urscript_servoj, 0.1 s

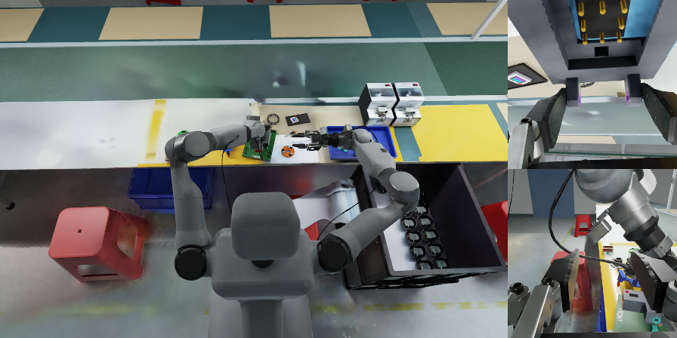R joints -150 -34 94 65 103 23 -84, 523 -163 243, 1 100 -1, 100 -1 1, 48. L joints 128 85 -73 -75 20 -8 29, 718 -33 99, 66 -18 -73, 17 98 -9, 62. Camera -160 26 1257, 47 -1 -88, -2 -100 0
servoj([-2.6199, -0.5900, 1.6418, 1.1334, 1.7942, 0.3938, -1.4723]) # right
rq_move(134) # right
servoj([2.2339, 1.4815, -1.2745, -1.3005, 0.3417, -0.1438, 0.5002]) # left
rq_move(98) # left

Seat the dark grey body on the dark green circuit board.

rq_move(135) # right
servoj([2.2599, 1.4929, -1.2904, -1.2850, 0.4465, -0.1516, 0.5164]) # left
rq_move(141) # left
